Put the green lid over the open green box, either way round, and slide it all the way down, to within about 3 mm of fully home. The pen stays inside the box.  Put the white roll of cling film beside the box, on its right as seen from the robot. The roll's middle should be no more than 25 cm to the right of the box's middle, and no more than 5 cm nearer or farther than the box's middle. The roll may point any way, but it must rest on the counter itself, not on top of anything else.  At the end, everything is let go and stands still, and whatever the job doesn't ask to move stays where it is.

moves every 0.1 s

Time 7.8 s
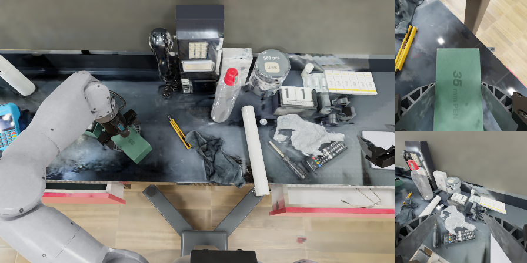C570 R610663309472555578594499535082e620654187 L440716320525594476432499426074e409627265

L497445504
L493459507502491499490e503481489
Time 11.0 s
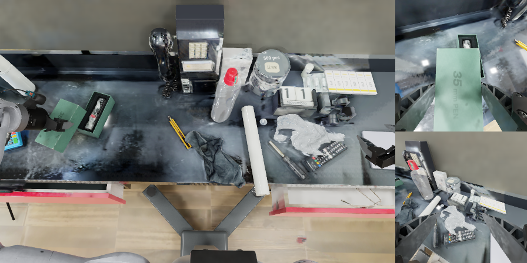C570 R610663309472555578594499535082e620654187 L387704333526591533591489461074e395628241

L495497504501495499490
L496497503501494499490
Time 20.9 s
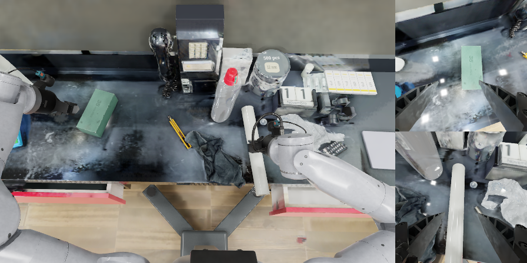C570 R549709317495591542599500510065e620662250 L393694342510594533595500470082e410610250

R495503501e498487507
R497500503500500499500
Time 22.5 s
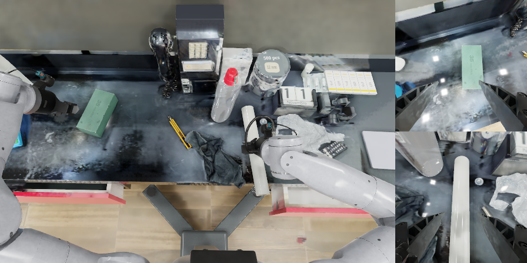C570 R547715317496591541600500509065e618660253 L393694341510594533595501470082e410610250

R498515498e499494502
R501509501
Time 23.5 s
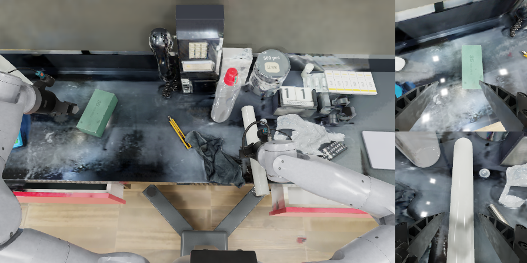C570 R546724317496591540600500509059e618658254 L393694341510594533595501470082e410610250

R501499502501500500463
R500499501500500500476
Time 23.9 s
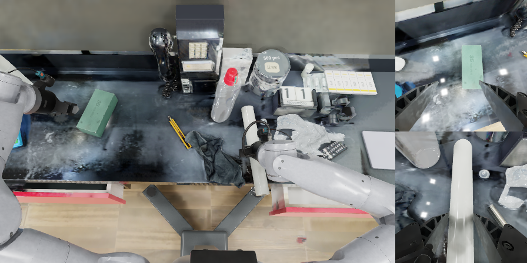C570 R546724317496591541600500509043e618658254 L393694341510594533595501470082e410610250

R501500500500500499486
hold
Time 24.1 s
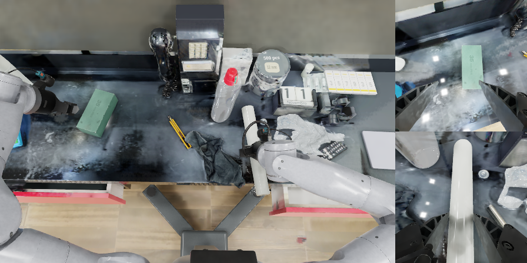C570 R546724317497591541600500509043e618658254 L393694341510594533595501470082e410610250

hold
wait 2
R499488500
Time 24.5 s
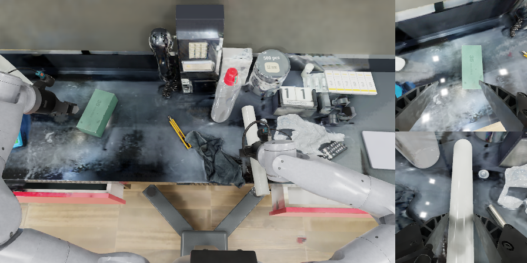C570 R546723316497592540600499509043e618658254 L393694341510594533595501470082e410610250

R499476500
R501459498
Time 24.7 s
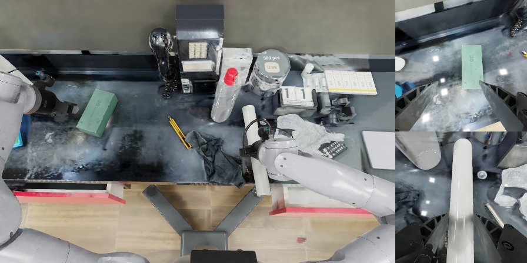C570 R546718315497592539600499509043e618656254 L393694341510594533595501470082e410610250

R504450494502498501490
R508463485503492501490
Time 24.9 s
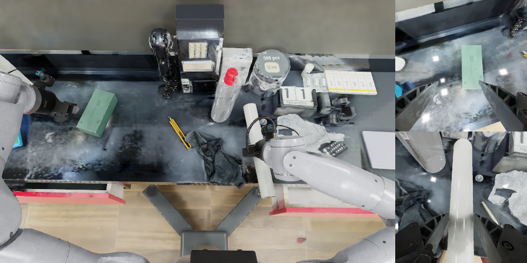C570 R547710313495592539599500512043e620653251 L393694341510594533595501470082e410610250

R512480477503488500490e517490462
R504494470501487500490e514494467
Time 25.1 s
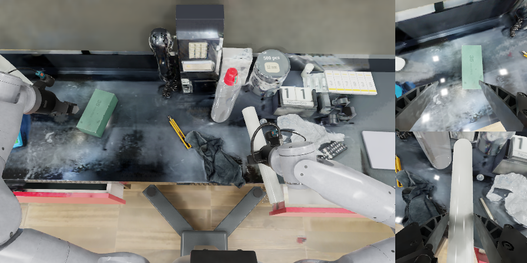C570 R548707307491592539598500522043e623652244 L393694341510594533595501470082e410610250

R494495472502487500490
R480498478501488500490
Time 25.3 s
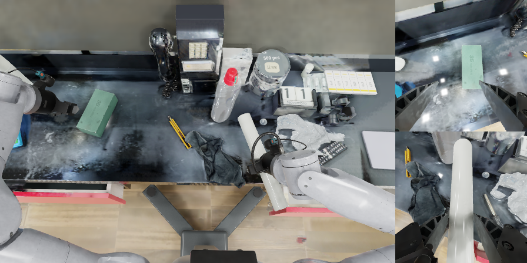C570 R546707302488592538595500531043e624651241 L393694341510594533595501470082e410610250

R472499484501490500490
R465498492501491500490
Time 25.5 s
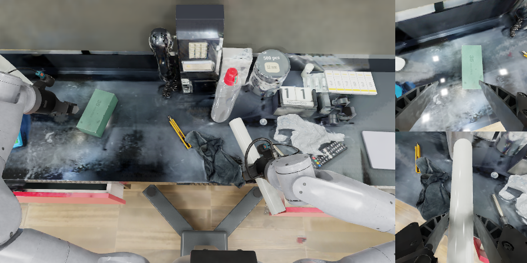C570 R540707299485592538593500537043e622651245 L393694341510594533595501470082e410610250

R463498495501491500490
R462498502501492500490
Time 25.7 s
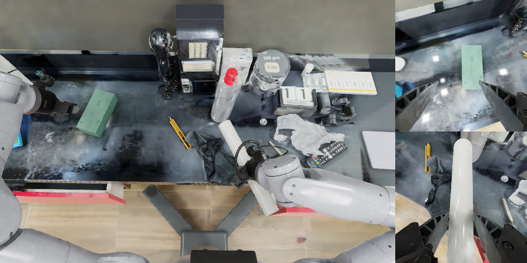C570 R533707298483591537591500542043e619650252 L393694341510594533595501470082e410610250

R462498506500493500490
R463499510500494500490e474486536
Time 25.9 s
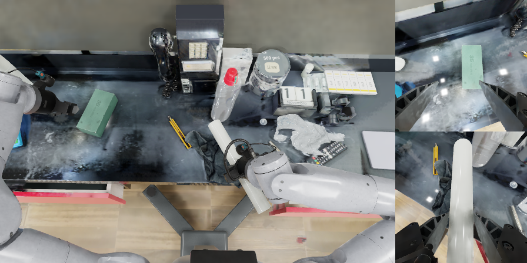C570 R526707300482592535589500546043e615649259 L393694341510594533595501470082e410610250

R463499512501495501490e472484533
R465498515502497500490
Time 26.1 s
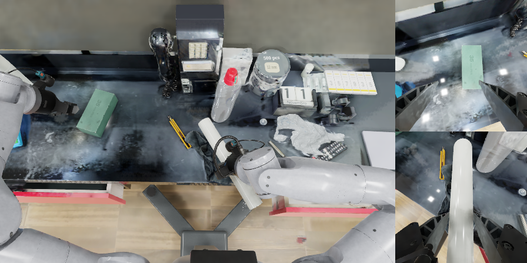C570 R519707302480591535588500548043e609646266 L393694341510594533595501470082e410610250

R465499515
R466500516
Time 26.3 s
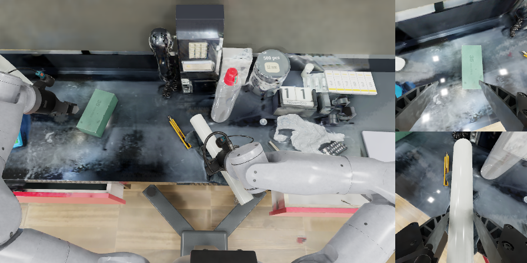C570 R512707306480591536587500549043e603645272 L393694341510594533595501470082e410610250

R466501516500501500490
R466501516e465490523
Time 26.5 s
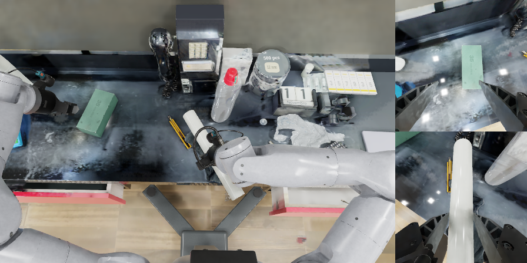C570 R506707309481591536588500548043e597644276 L393694341510594533595501470082e410610250

R465501516e465489520
R467499519501501500490
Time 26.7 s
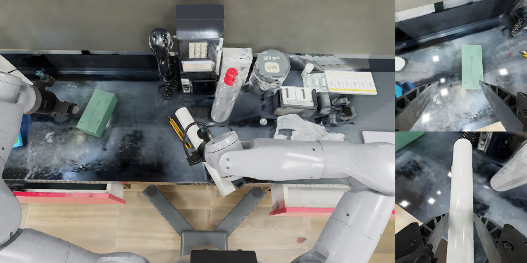C570 R500708312481591536588500548043e590642280 L393694341510594533595501470082e410610250

R467500519
R467501518
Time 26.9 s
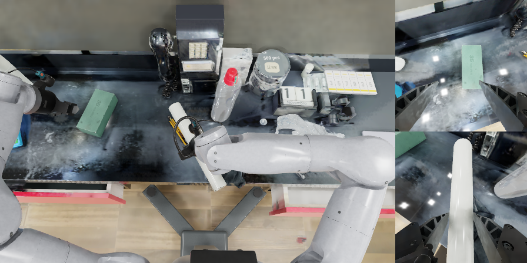C570 R494708316481591536588500547043e584642283 L393694341510594533595501470082e410610250

R467501518500501500490
R467501519
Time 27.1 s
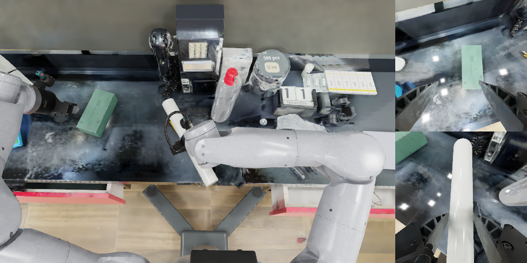C570 R488708320482591536589500546043e577642286 L393694341510594533595501470082e410610250

R467501519
R467500519500501501490e465499507
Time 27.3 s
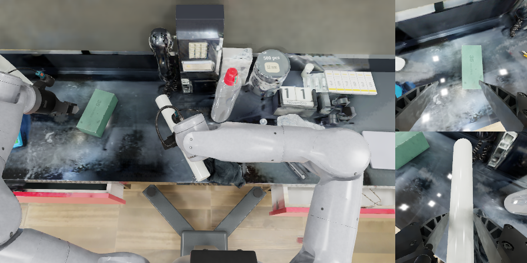C570 R482708324482591536589500545043e571642288 L393694341510594533595501470082e410610250

R467500519e465499505
R468500519
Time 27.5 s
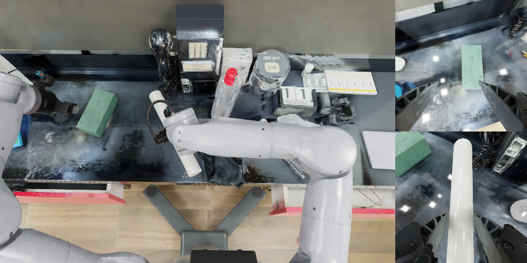C570 R475708328482591536589500545043e564642289 L393694341510594533595501470082e410610250

R468500520501501500490
R468501519
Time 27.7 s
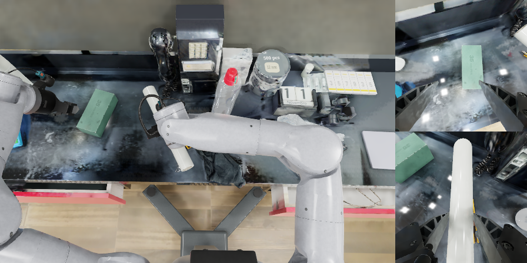C570 R470708333482591537590500544043e557642289 L393694341510594533595501470082e410610250

R467502518500501500490
R479501511
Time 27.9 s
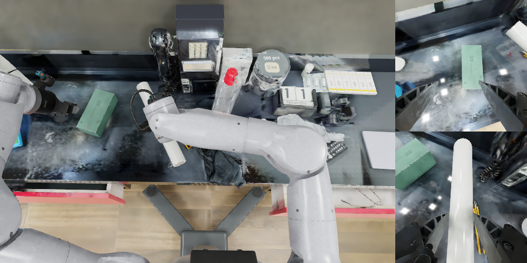C570 R464708336482591537590500543043e551643289 L393694341510594533595501470082e410610250

R482501509
R481501512
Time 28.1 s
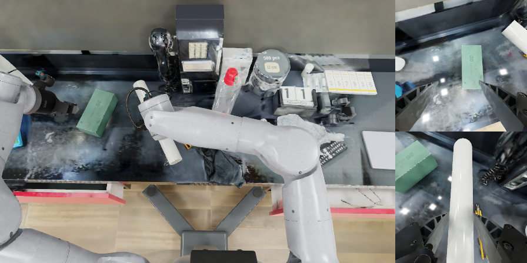C570 R461709338482591537590500543043e547644289 L393694341510594533595501470082e410610250

R480501512
R488501506
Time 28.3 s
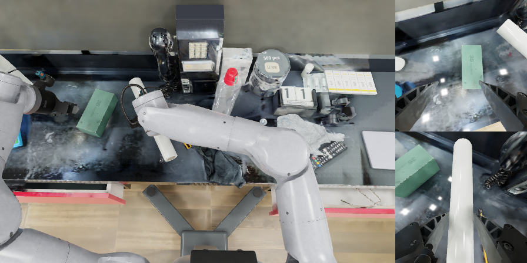C570 R458709340482591537590500543043e543645288 L393694341510594533595501470082e410610250

R490501505500501500490e487508498
R490501506e486508498
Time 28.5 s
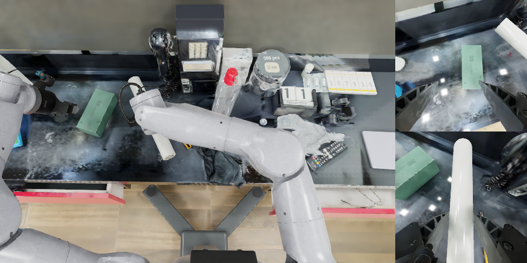C570 R457709341483591537590499543043e541645288 L393694341510594533595501470082e410610250

R488501504
R490500504
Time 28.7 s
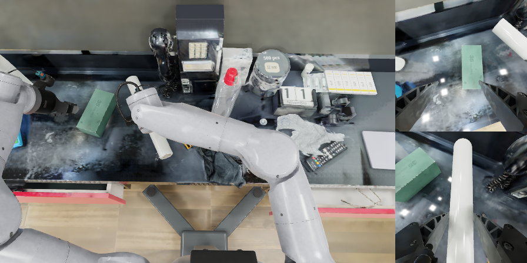C570 R454709342483591537590499543043e538647288 L393694341510594533595501470082e410610250

R493499504
R494499503
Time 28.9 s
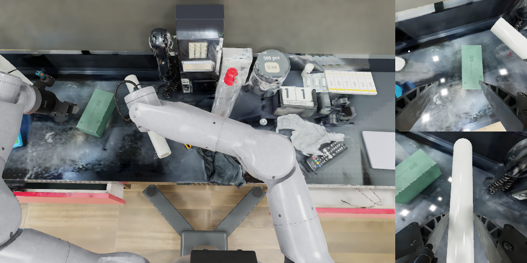C570 R453709343483591537590500543043e536647287 L393694341510594533595501470082e410610250

R494500503
R494500503
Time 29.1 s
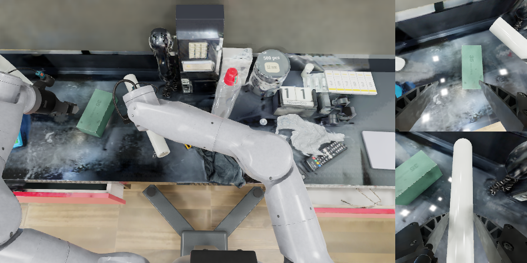C570 R452709344483591537590500543043e535647287 L393694341510594533595501470082e410610250

R495500503
R496500502
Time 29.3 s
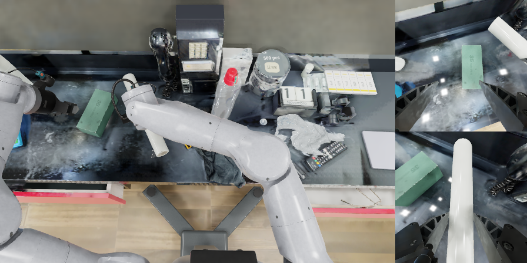C570 R451709344483591537590500543043e534647286 L393694341510594533595501470082e410610250

R498500501
hold
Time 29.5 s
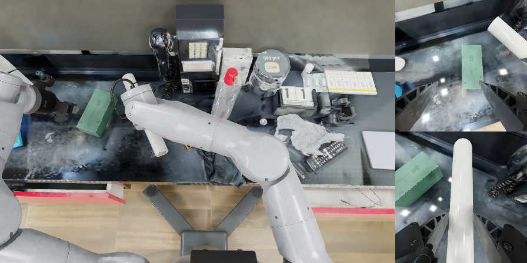C570 R451709344483591537590500543043e533647286 L393694341510594533595501470082e410610250

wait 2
R500507501
R499513500
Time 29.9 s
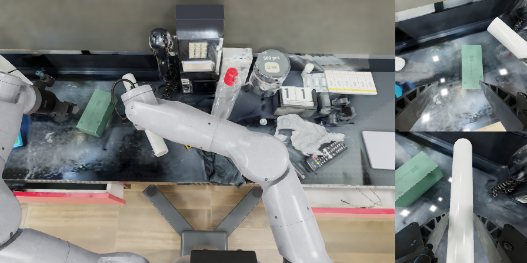C570 R451710345483591537590500543043e533648286 L393694341510594533595501470082e410610250

R500520500
R500520500
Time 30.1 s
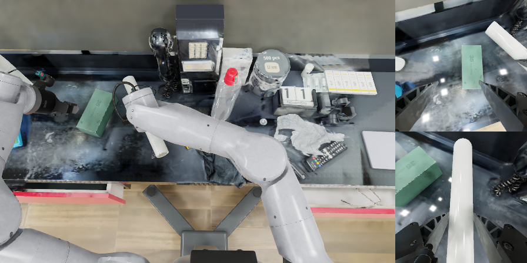C570 R451714345483591537590500543043e533650286 L393694341510594533595501470082e410610250

R501518500
R500515500
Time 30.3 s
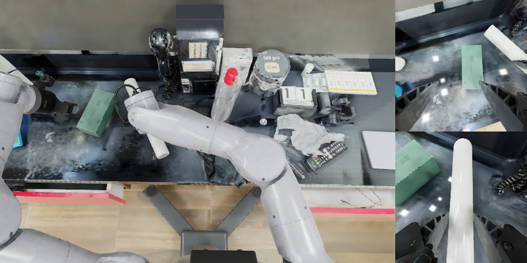C570 R451717345483591537590500543043e533651286 L393694341510594533595501470082e410610250

R500512500
R500510500
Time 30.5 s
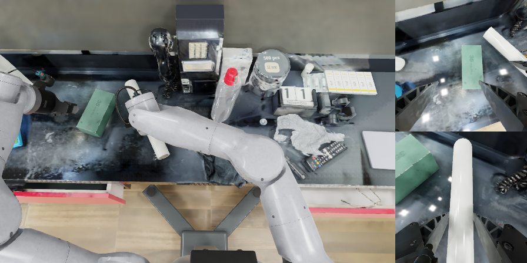C570 R451720345483591537590500543043e533652286 L393694341510594533595501470082e410610250

R500508500
R500507500
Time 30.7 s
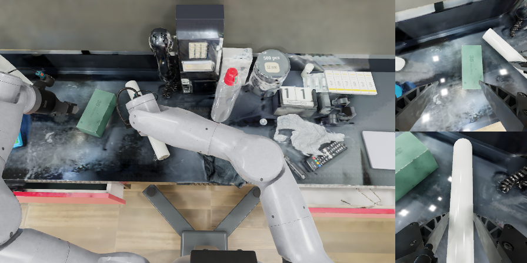C570 R451721344483591537590500543043e533653286 L393694341510594533595501470082e410610250

R500506500
R499505500
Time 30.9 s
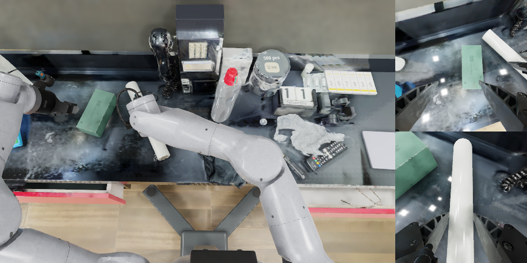C570 R451722344483591537590500543043e533654286 L393694341510594533595501470082e410610250

R499505500
R500505500
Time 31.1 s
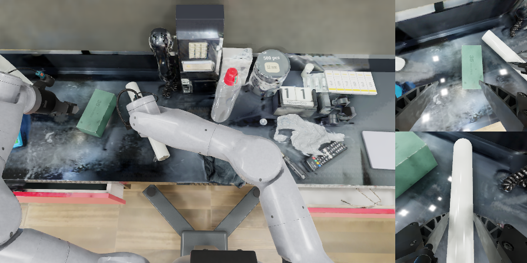C570 R451723344483591537590500543043e533654286 L393694341510594533595501470082e410610250

R500503501
hold
